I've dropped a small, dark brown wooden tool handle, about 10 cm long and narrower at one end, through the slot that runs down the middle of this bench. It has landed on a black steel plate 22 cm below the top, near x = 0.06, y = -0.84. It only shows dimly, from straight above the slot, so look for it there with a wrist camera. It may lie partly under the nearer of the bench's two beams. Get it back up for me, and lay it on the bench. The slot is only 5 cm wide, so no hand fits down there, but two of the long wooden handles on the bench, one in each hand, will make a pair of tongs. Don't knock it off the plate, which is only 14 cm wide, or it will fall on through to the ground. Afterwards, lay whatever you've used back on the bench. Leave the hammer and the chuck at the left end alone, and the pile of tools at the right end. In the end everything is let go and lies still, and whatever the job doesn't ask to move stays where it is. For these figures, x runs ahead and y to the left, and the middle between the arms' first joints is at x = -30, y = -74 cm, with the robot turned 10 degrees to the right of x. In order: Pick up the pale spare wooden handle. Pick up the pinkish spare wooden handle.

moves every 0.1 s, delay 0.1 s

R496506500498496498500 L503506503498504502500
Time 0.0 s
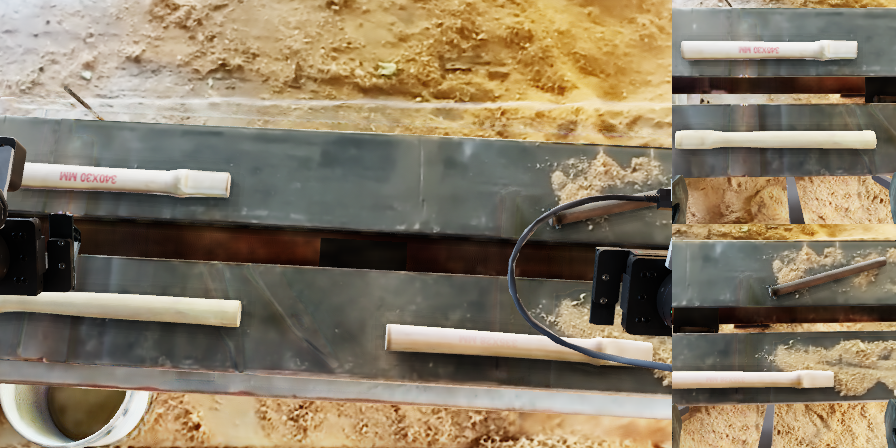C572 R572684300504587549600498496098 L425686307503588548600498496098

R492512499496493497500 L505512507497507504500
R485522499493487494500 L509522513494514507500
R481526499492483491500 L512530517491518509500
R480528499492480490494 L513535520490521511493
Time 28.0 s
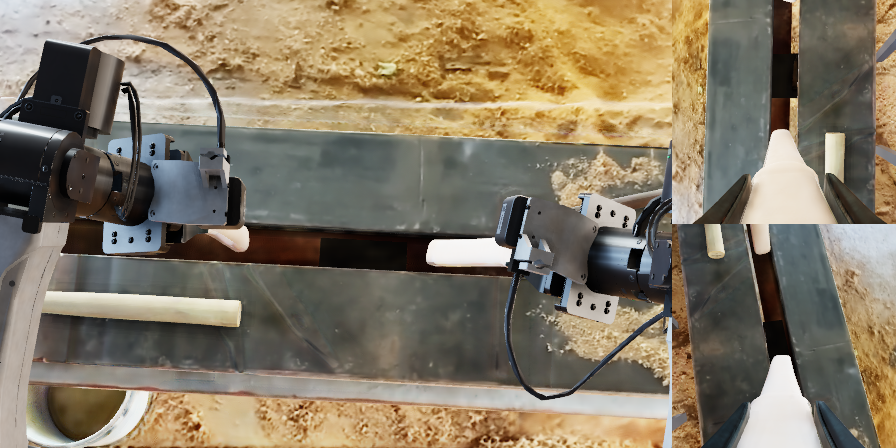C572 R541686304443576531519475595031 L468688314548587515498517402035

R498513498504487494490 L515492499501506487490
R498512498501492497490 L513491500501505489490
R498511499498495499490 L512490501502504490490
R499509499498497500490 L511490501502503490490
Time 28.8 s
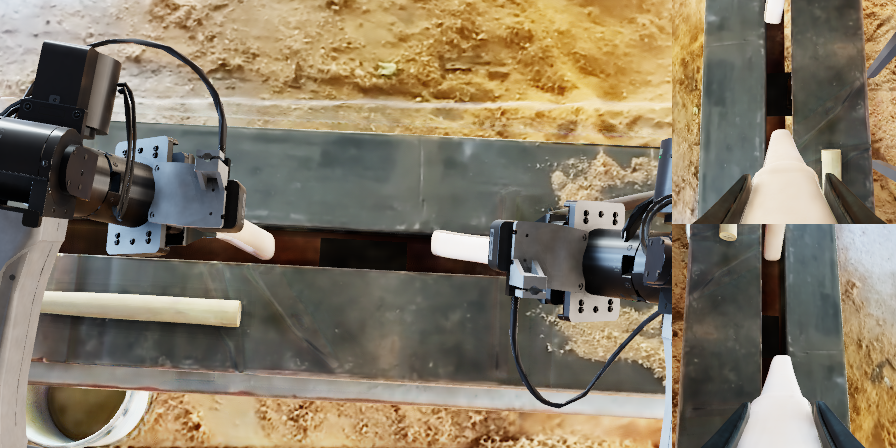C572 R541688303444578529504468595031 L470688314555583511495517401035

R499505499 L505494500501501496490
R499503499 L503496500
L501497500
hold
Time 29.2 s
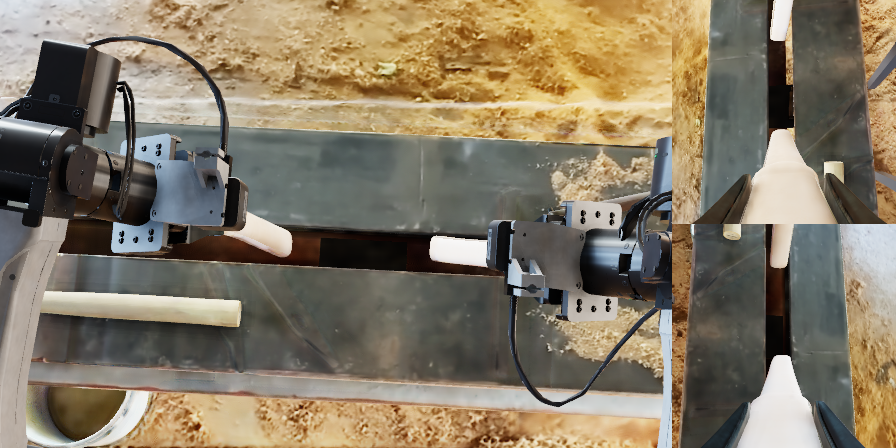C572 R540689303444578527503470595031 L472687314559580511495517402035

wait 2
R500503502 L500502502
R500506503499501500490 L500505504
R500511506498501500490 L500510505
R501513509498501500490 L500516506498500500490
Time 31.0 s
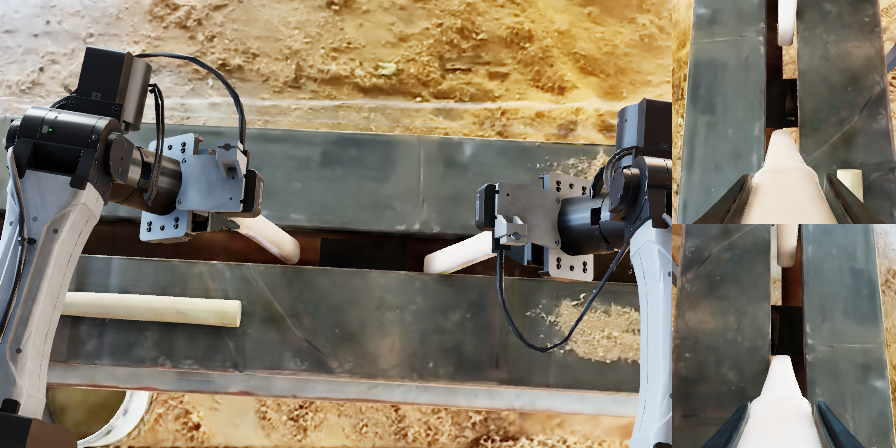C572 R542711315443581514503486599031 L473708322559581506495510401035

R507530517495503501490 L508539511496502500490
R507530516495503500490 L509539510496503500490
R507530515495503500490 L509539508496503500490
R507529514494504500490 L509538507496503501490
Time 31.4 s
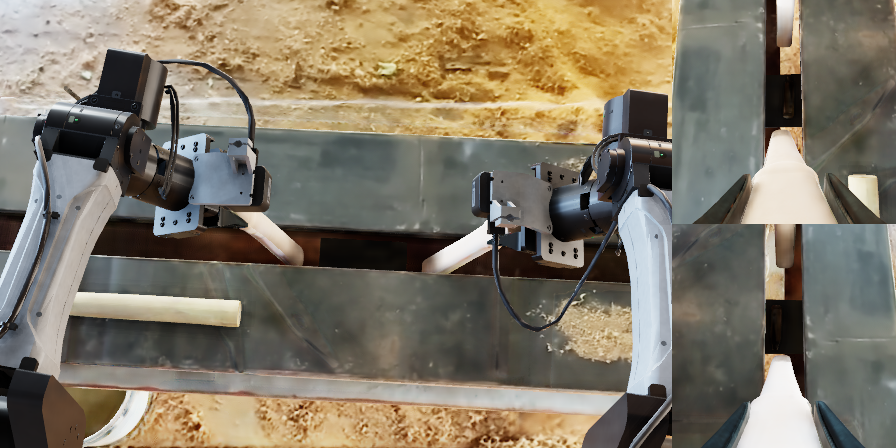C572 R543721321443581509503491600031 L474718326559581502495506400035

R506522510495504500490 L507529504497503501490
R505519507496504500490 L506526502498503500490
R505516505496503500490 L504524500498503500490
R504516505496503501490 L504525500497502500490
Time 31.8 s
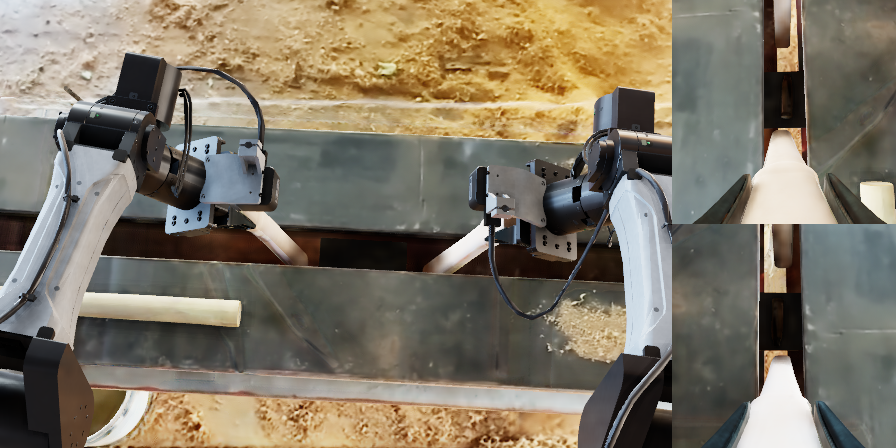C572 R543729324443582506504495600031 L475726328559581500494504400035

R504516504495503501490 L504524500497502501490
R504510503496503501490 L503519499497502501490
R504507502497503500490 L503517498497502501490
R503506501497503500490 L503517497497502501490
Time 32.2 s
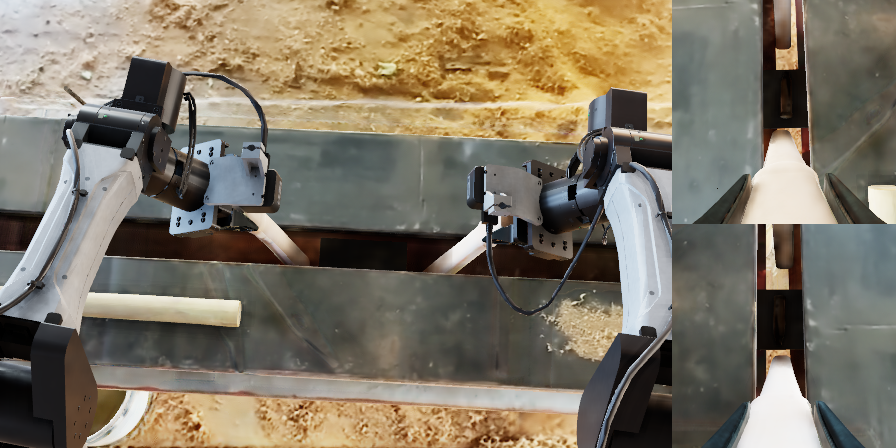C572 R543733325443582504504498600031 L476730329559581498494503400035

R503508502497503500490 L503518497497502501490
R503510501496503501490 L502520497497502501490
R503512501495503501490 L502520497497502501490
R503509500496503501490 L502517496497502501490
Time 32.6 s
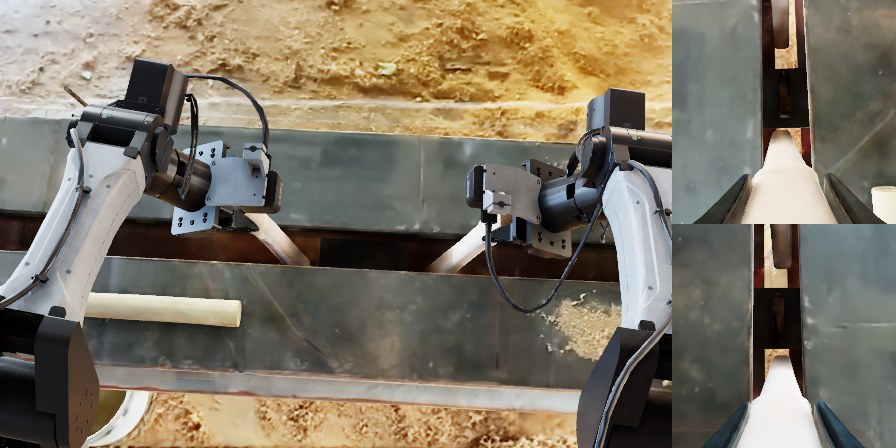C572 R544735326443582504504498600031 L476732329559581498493502400035

R503505499497503501490 L502514496497501501490
R503502499497503500490 L502512495497501501490
R502501498497503500490 L502511495497501501490
R503500498497503500490 L502510495497501501490
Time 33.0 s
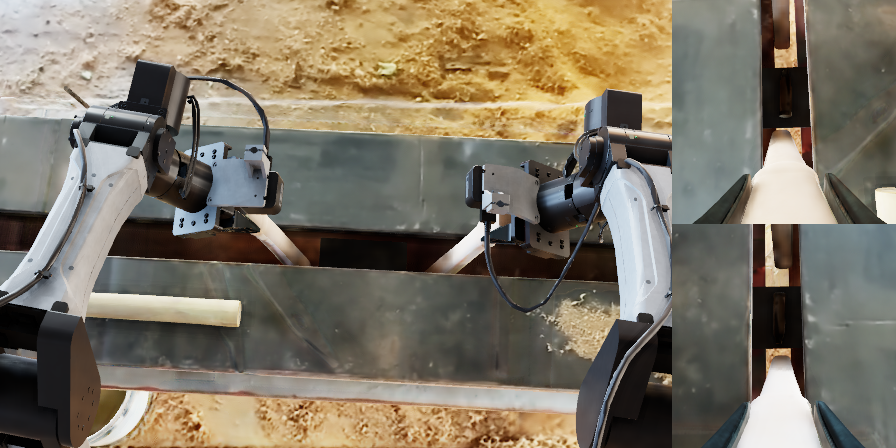C572 R544737326443582503504499600031 L476733329559581497493502400035

R503500498497503501490 L502510495497501501490
R502500498498502501490 L502509495497501501490
R502500498 L501507496
R502500498 L500504497
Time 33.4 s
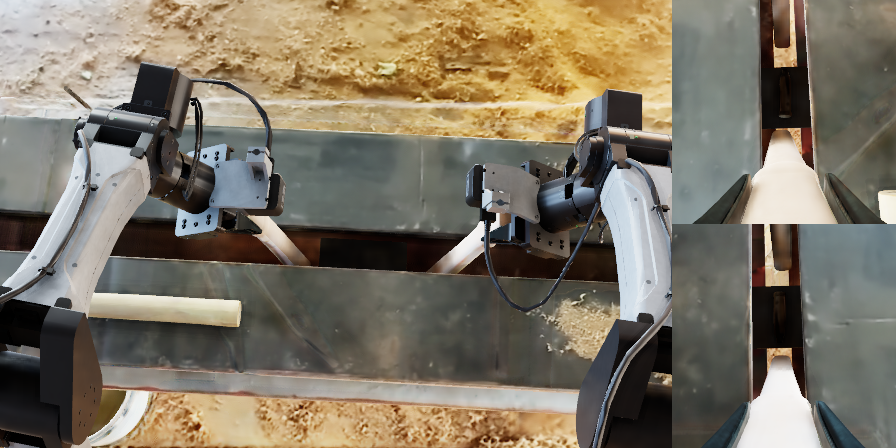C572 R544737326443582503506500600031 L476735329559581497493501400035

R501500498 L499502497
L499501497
L499500497
L499500497
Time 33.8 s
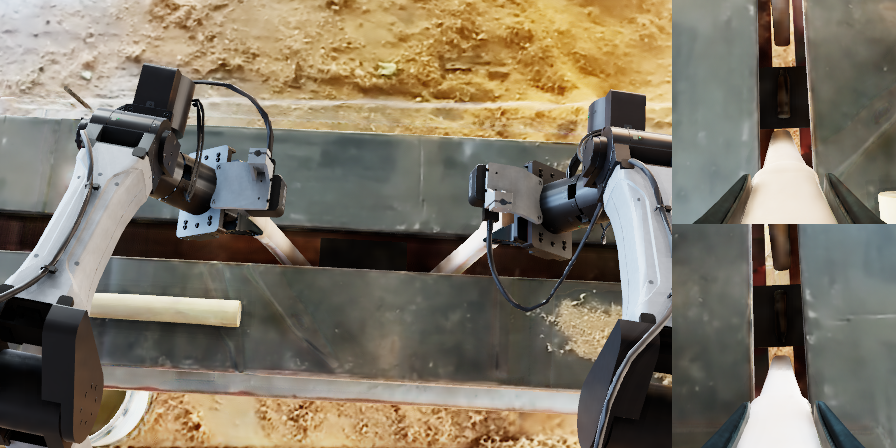C572 R544737326443582503507501600031 L477736329559581496492501400035

L499500498
L500500498
hold
hold
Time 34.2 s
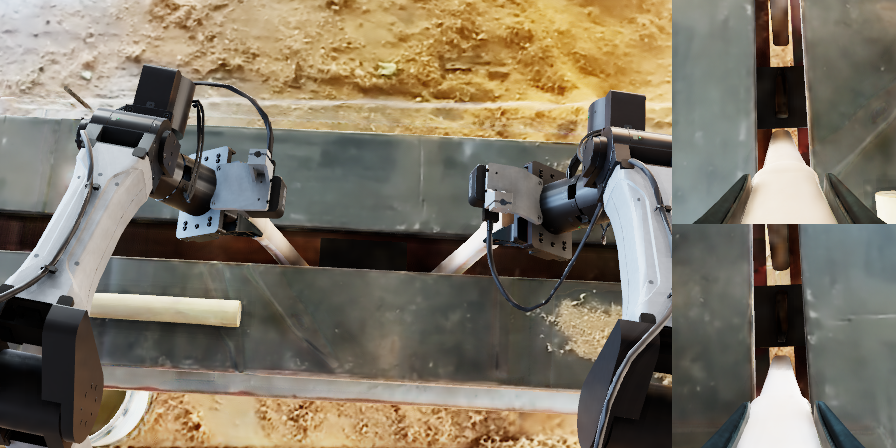C572 R544737326443582503507501600031 L477736329558581495492500400035

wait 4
L502501500
L505502500501501500490
R501501500 L509507500
R501502500 L512512500503501500490
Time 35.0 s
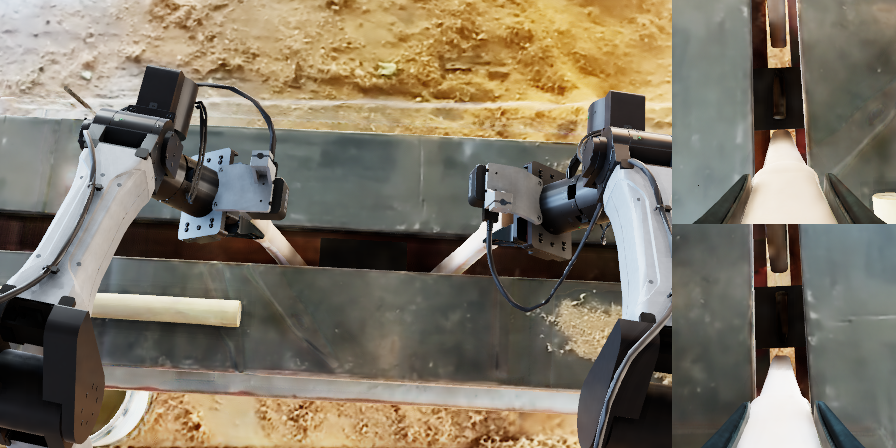C572 R544737326442582503507502600031 L477736328558581495492500400035

R502504500500501499490 L512518501
R503506501 L511520503503499500490
R503508502 L510516507503499500490
R504508504 L509514509503498499490
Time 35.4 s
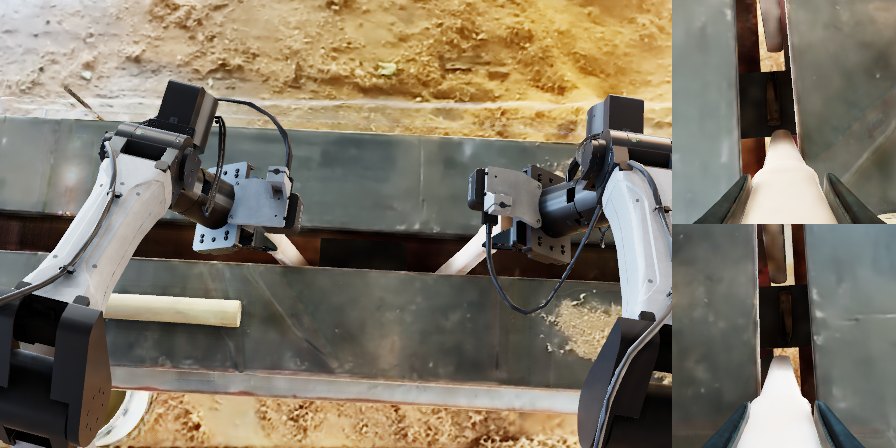C572 R544738325442581501507503600031 L481741326558581493489500401035

R504510504 L509511509502498499490
R504512504 L509509507
R504513504 L511505506
R504513505 L512503505
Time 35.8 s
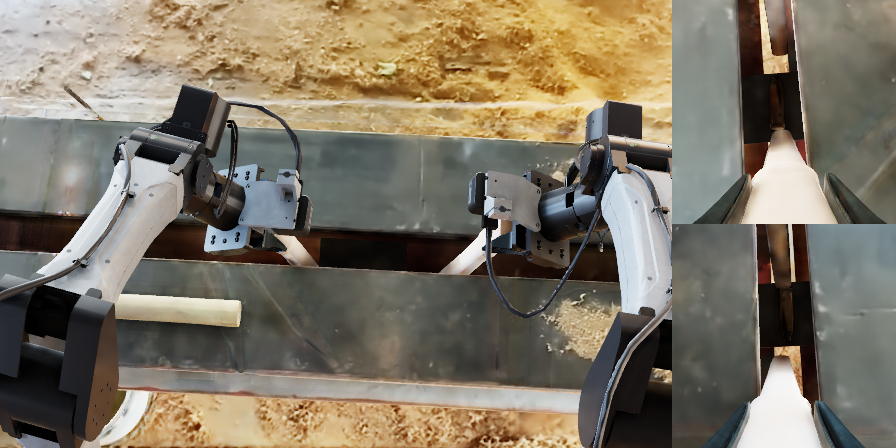C572 R545741324442581501507504600031 L484745327558581494488501401035

R503513505 L512502505
R503513505 L511502505
R502512505 L511501506
R502511505 L510500506
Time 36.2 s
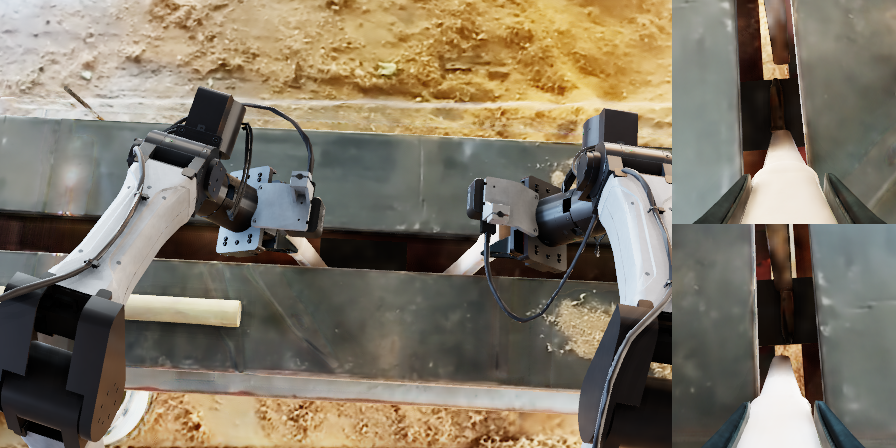C572 R545745324442581501508504600031 L487745326558581493488500401035

R502507505 L508499507
R502506505 L508498507
R502506505502501499490 L509498508
R502506505 L511498508
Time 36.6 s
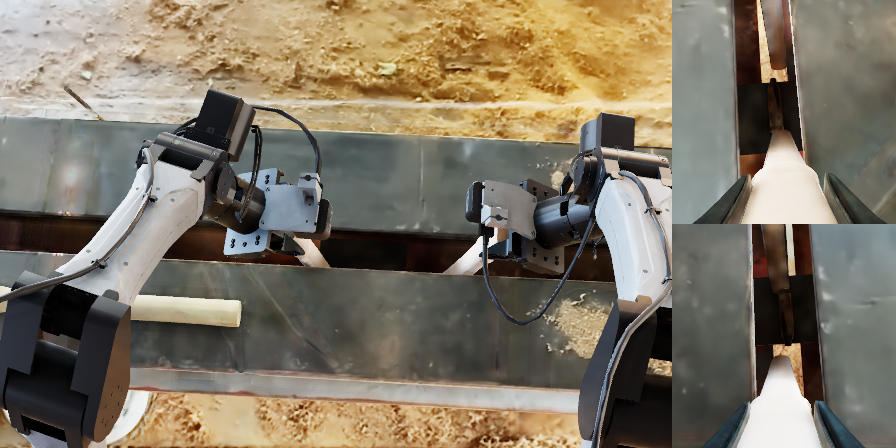C572 R545748324442581502508503600031 L489746326558581493489499401035

R502505504 L512498508
R502503504 L510497509
R502501504 L507496509502498499490
R502501503 L505495510
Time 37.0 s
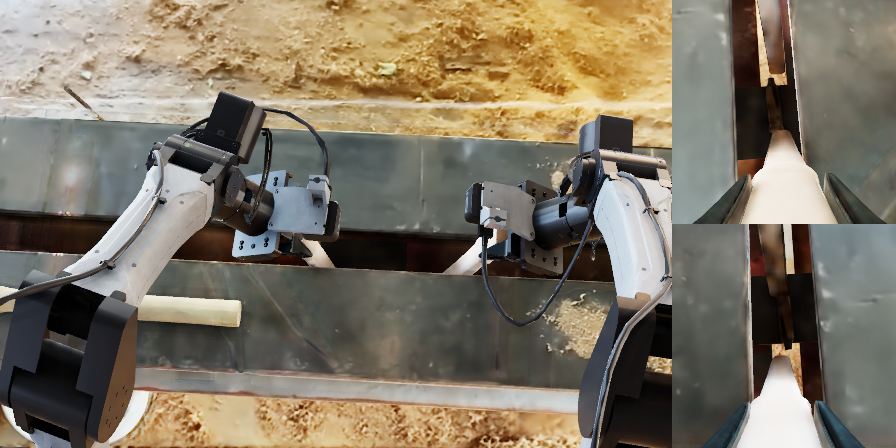C572 R545749324442581502508503600031 L491747326558581493489499401035

R502501503 L504495509
R502501503 L504495509
R502500502 L503495508502499499490
L503495508
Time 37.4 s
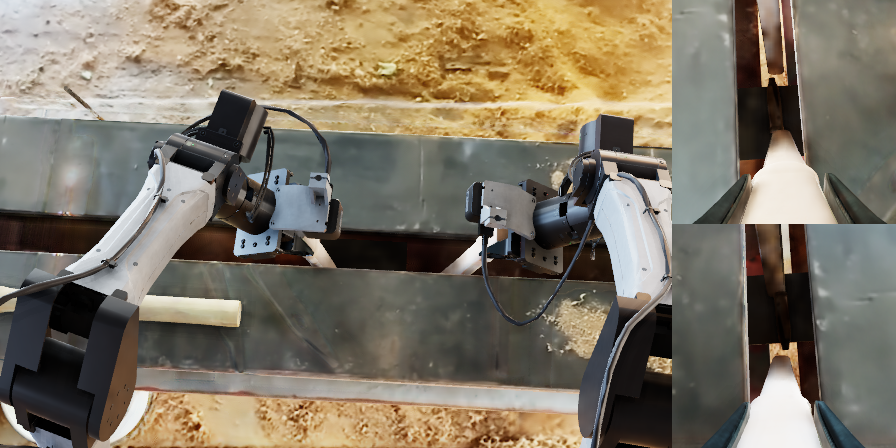C572 R545749325442581503508502600031 L492746326558581493489499401035

L502496506
L501498503
hold
hold
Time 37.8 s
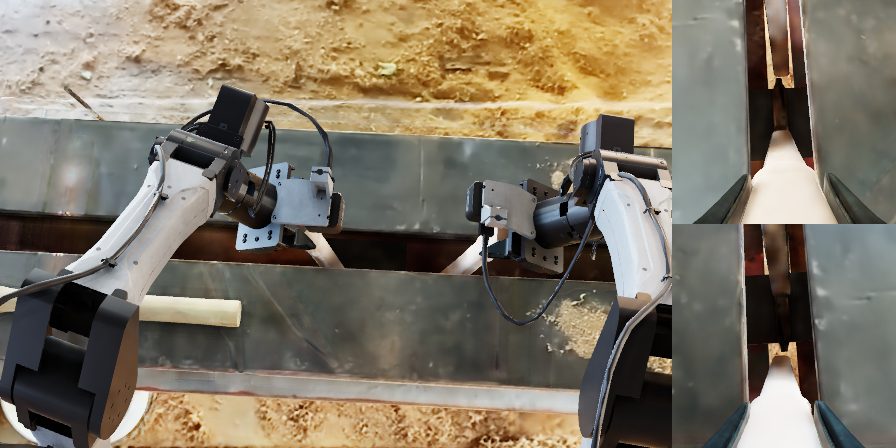C572 R545749325442582503509502600031 L492745328558581494490500401035

hold
R500501499502499499490
R500502498503498499490
R501502498503498500490
R501500499504498500490
R501497501504498500490
R500497500504498500490
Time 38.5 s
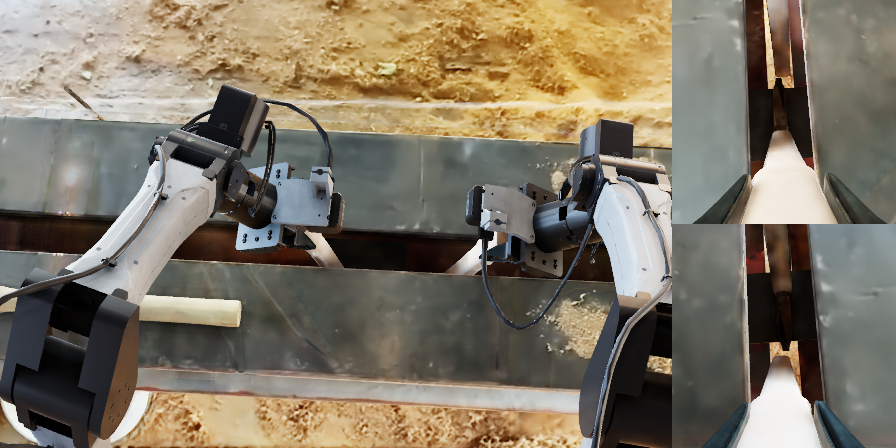C572 R545751325442581503509502600031 L492745328558581494490500401035

R500495501504498500490
R499495500503498500490
R499494501503498500490
R500494501
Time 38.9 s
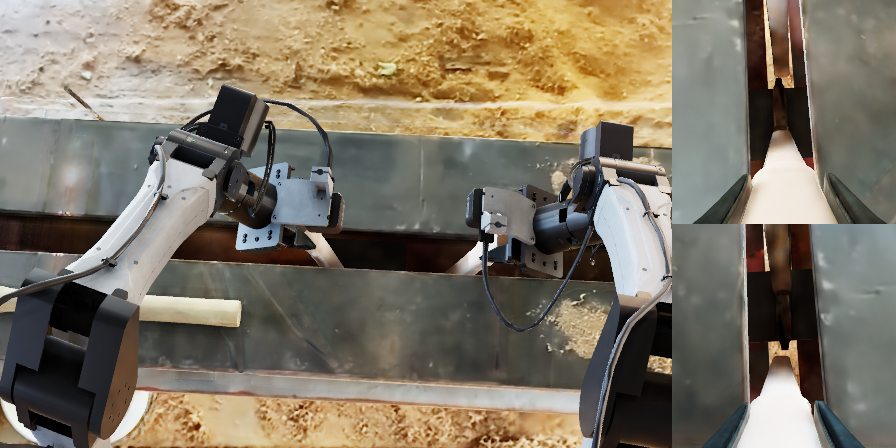C572 R546752324442582503508501600031 L492745328558581494490500401035

R500494501
R500494501
R500495501
R500497500
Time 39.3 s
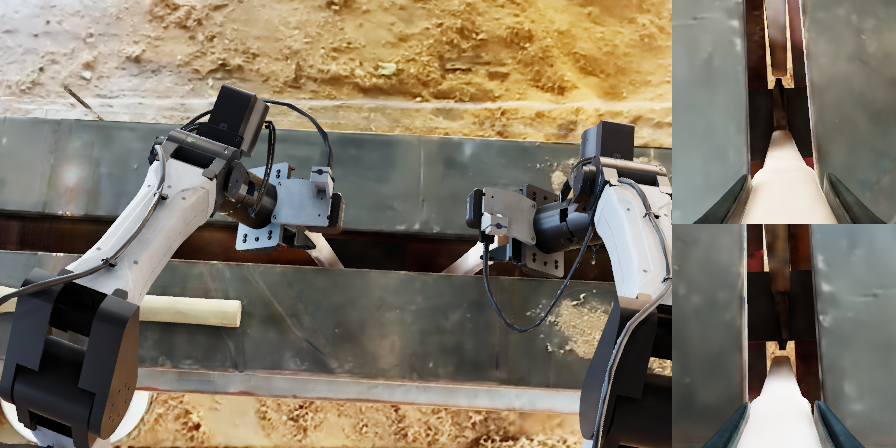C572 R546751325442582504506500600031 L492745328558581494490500401035

hold
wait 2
R497500500 L500503500501499500490
R496500500499501500490 L499505501501498500490
R494500500 L499507499
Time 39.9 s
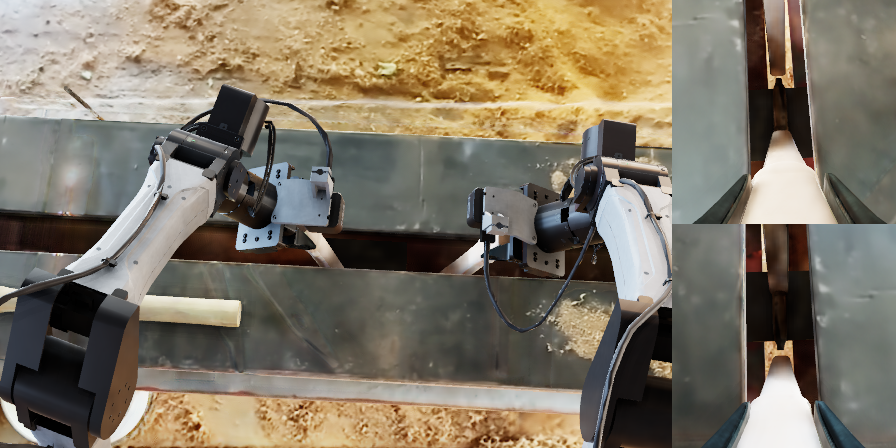C572 R546750325442582505506499600031 L492745328558581495490501400035

R492500500 L498510496
R492500500500501501490 L498509495
R493500500500501502490 L499506494500499500490
R493500501 L499505494500499499490
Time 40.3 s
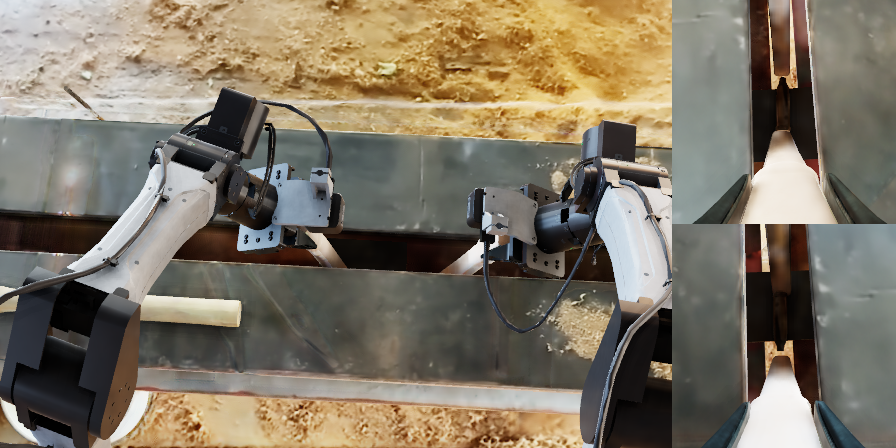C572 R546750325442582505507499600031 L493747328559581496491501400035

R493500501500500503490 L499505494500500498490
R494500501500500503490 L500505495499500497490
R494500501500500504490 L500505495499500496490
R495501501500500504490 L500505495499500496490
